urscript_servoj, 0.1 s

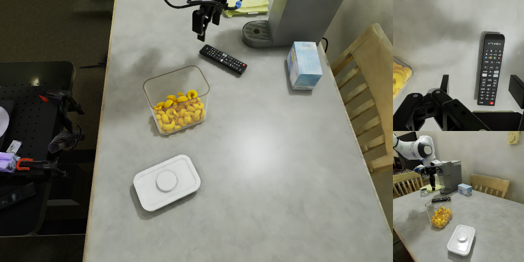R joints 1 36 20 -91 -14 123 59, 654 205 148, -4 0 -100, 59 81 -3, 76. Camera 578 -391 691, 3 45 -89, 100 -7 0
servoj([0.0126, 0.6301, 0.3529, -1.5837, -0.2460, 2.1396, 1.0378])
rq_move(35)

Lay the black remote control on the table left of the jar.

servoj([0.0664, 0.7930, 0.3132, -1.4015, -0.2814, 2.1498, 1.0785])
